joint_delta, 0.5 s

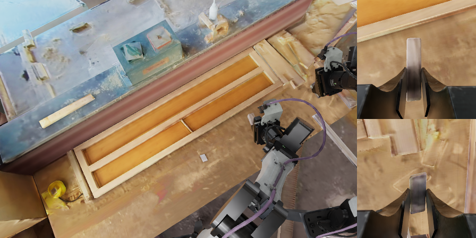R joints -15 114 81 -27 -14 -21, 452 -318 62, 53 11 -84, 18 -98 -1, 23. L joints -52 111 69 -11 -43 -40, 353 -54 65, 81 9 -59, 8 -100 -4, 21. Camera 135 205 899, 34 1 -94, -18 -98 -8

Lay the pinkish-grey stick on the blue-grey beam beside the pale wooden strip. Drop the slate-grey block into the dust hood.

R499493511489502498477 L500487504500500500479
